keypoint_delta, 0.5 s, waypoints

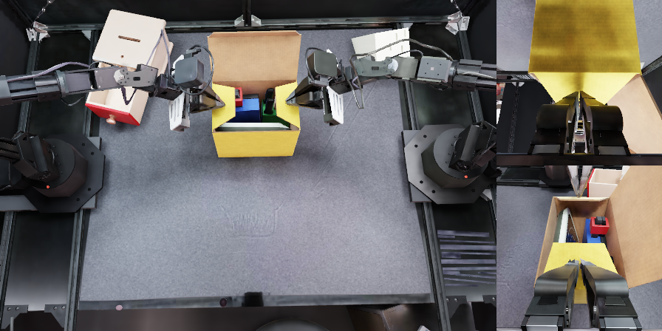R 83 807 385, -81 58 -2, -3 -2 100, 0. L -67 808 380, 81 58 1, -2 1 100, 0. Camera 1010, -1 96 29, 100 1 0

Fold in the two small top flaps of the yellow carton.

R492493492489487500491483527 L507486501506491501506490501
